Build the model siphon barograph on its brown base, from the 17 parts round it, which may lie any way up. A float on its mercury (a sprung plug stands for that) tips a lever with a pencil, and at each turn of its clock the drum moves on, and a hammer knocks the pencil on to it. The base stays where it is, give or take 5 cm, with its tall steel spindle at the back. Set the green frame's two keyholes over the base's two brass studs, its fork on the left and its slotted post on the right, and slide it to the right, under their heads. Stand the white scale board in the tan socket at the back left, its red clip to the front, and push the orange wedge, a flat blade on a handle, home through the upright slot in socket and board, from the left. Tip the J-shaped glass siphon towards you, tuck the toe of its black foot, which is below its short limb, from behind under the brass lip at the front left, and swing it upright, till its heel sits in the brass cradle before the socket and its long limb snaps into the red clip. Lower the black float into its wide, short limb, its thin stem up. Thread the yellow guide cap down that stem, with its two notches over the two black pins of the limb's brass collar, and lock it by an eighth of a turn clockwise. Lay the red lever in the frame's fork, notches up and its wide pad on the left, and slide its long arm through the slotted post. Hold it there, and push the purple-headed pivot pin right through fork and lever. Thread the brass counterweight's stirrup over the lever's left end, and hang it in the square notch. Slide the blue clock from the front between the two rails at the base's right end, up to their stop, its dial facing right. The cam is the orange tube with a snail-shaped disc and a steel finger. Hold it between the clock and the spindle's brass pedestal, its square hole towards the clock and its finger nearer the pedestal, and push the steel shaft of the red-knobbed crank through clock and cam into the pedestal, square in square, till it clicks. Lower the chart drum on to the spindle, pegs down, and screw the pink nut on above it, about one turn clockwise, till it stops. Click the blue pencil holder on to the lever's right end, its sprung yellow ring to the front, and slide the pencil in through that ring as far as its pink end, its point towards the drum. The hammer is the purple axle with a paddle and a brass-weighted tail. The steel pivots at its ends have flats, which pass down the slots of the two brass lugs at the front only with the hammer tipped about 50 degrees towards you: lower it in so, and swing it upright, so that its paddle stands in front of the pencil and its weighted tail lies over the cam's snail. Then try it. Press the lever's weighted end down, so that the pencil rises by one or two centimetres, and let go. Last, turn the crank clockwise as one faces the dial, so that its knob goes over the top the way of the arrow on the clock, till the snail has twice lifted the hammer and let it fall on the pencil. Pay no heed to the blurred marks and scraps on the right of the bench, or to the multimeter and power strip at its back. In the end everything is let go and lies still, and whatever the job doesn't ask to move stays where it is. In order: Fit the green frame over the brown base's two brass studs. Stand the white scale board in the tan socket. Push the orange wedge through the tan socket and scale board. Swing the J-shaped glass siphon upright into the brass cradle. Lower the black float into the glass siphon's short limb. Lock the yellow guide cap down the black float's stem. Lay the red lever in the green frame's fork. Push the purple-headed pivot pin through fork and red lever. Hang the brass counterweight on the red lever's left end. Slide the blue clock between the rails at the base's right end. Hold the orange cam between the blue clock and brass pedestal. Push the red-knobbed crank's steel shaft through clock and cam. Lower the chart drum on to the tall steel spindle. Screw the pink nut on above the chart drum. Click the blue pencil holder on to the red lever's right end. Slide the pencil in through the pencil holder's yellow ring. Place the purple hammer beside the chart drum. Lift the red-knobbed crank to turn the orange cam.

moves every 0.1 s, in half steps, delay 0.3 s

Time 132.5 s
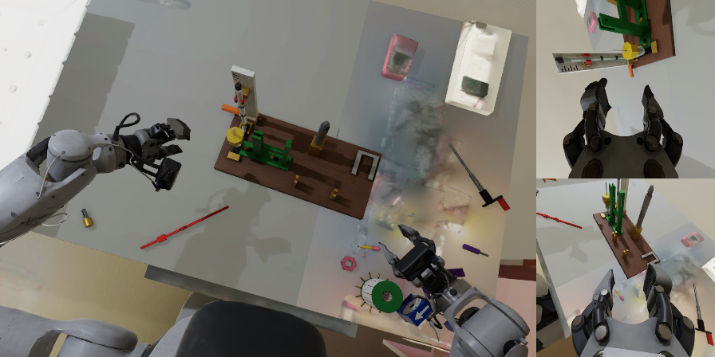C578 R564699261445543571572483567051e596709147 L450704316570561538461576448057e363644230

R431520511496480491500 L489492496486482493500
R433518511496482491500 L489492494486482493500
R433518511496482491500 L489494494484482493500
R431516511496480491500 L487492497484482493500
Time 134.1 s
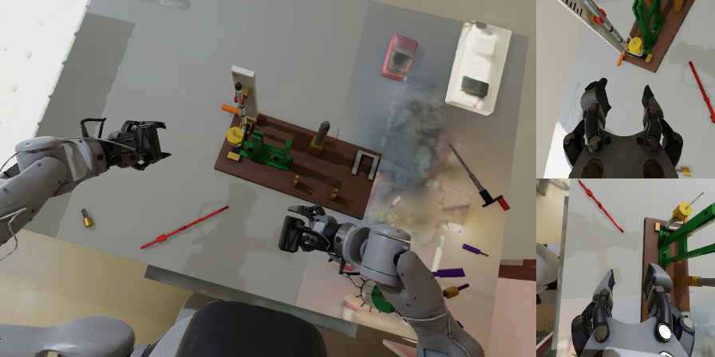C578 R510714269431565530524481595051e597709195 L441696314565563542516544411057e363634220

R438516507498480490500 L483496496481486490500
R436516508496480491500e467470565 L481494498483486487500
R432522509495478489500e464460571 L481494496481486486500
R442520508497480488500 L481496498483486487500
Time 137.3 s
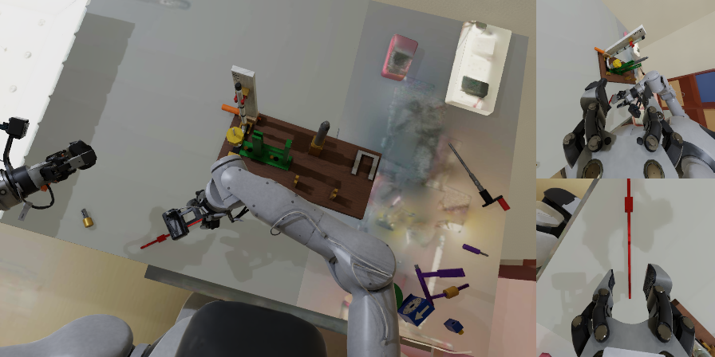C578 R453742273454586478456500590051e547682243 L408682302582526551546418467057e367623204

L489500494497496497500e483532467
L492496493499498494500
Re501480504 L490496494499496494500
Re501478504 L491500496
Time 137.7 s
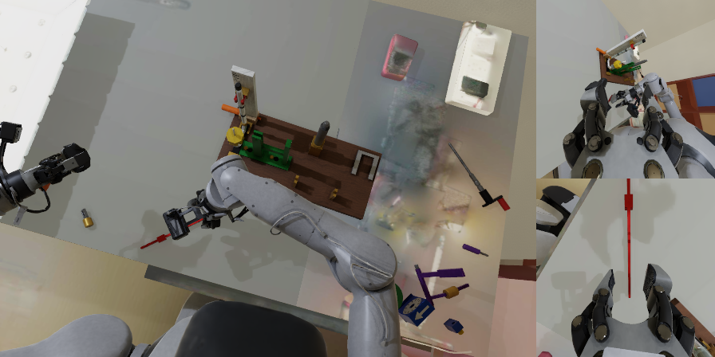C578 R453742273455587479456499590051e548681243 L405682300580525554546416471057e366625200

R505500503 L495500497e495510489
Le495510489
hold
hold
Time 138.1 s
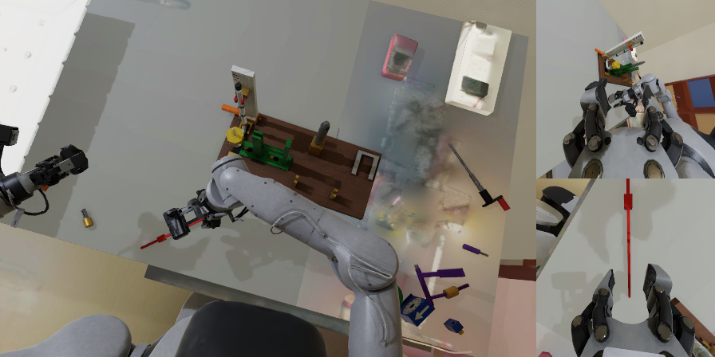C578 R454742274455587479457499590051e548679244 L404681300580523555544414472057e365627198

L500504498
hold
hold
hold
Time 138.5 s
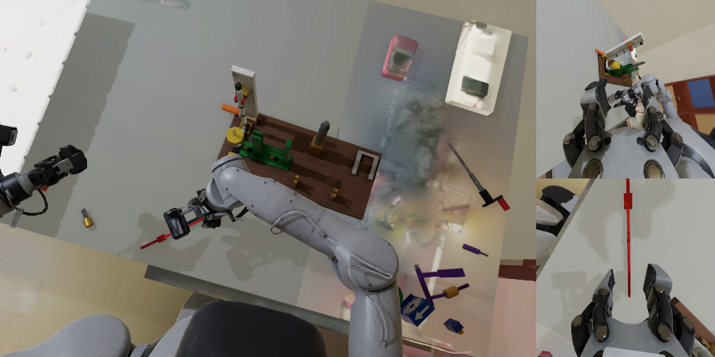C578 R454742274455587479457499590051e548678244 L404681300580523555544414472057e364628197

R487520495500500502473
R477536491498500502473
R477540487497500503482
R484528491
R488522492
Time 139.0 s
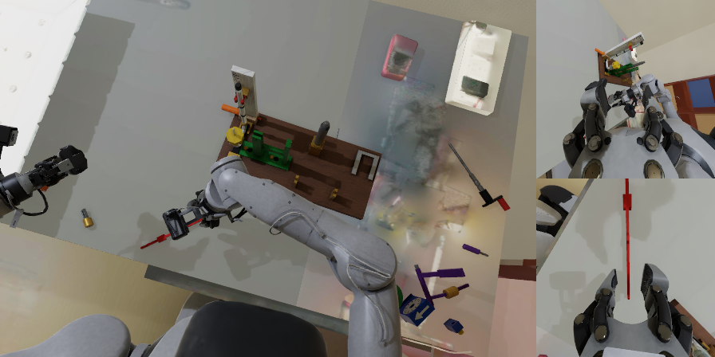C578 R452744273454586479457499590035e547680243 L404681300580523555544414472057e364628197

R489522494
R491520496e488494501
R493516495e490490502
R498514500
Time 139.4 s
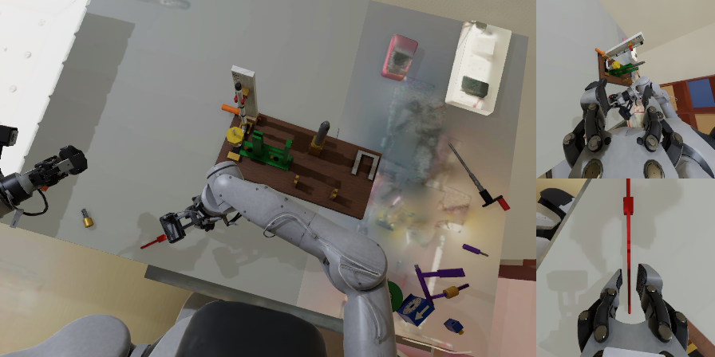C578 R449749271453586478456499590024e544683243 L404681300580523555544414473057e364628197

R496512501
R496512499
R495512497
R495512497e492492502
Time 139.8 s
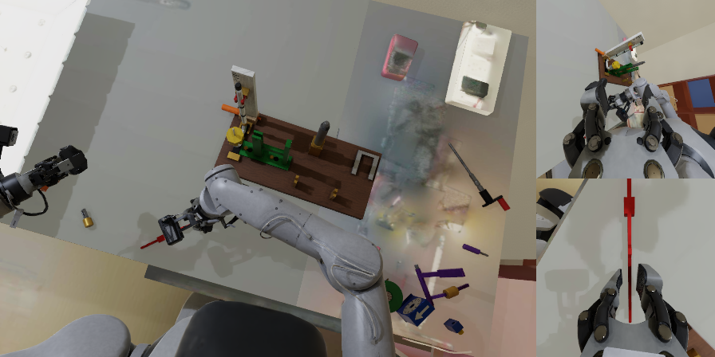C578 R447752270453586478456499590024e542683243 L404681300580523555544414473057e364628197

R496508499e493486504
R503504503500500500476
R503500503500500500476
R503500503500500500488
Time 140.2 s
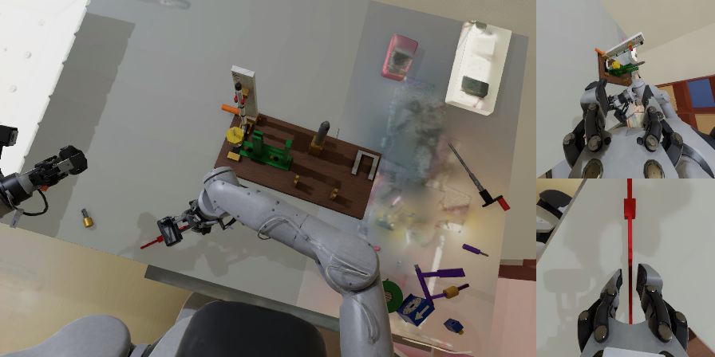C578 R446755270453585478456499590024e541683243 L404681300580523555544414473057e364628197

R503502503500500500495
R503502503500500500495
R503500503500500500495
hold
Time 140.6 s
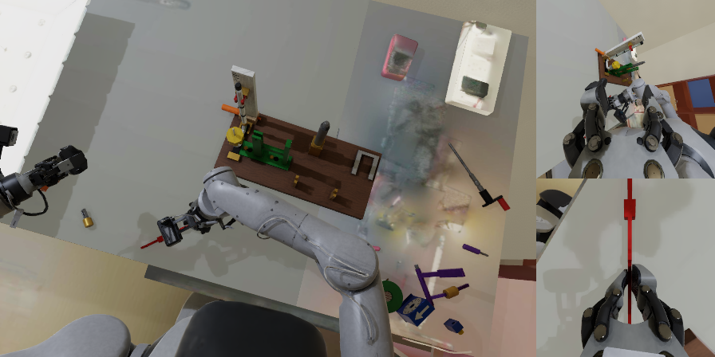C578 R446754270453585477456499590006e541682243 L404681300580523555544414473057e364628197

hold
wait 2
R500476502500502498495 L500500500500500500489
R500450502500504500495 L500500500500500500489
R502438510498518502495 L500500500500500500492
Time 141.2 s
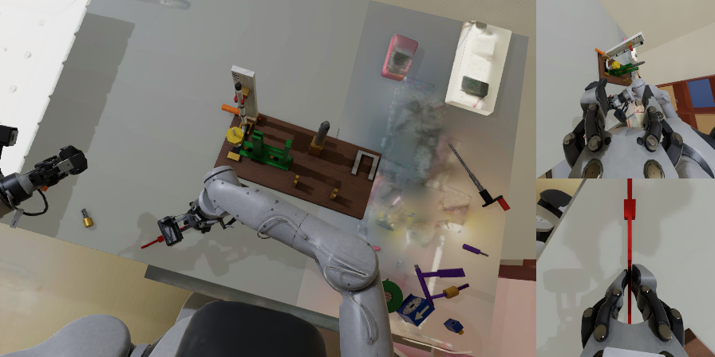C578 R446754270453585477456500590006e541682243 L404681300580523555544414473057e364628197

R507444515497530503495
R512452518497534503495 Le494512491
R512456518495536503495 Le494514489
R514460517495536503495
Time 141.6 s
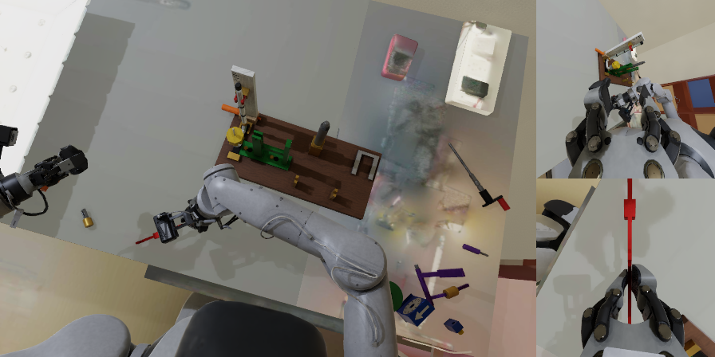C578 R446746271450585480465501594006e544677244 L404681300580523555544414473046e364628197

R512462516495534503495
R512462516495534503495e534506495
R512464516495534505495e534510495
R509464512493534506495
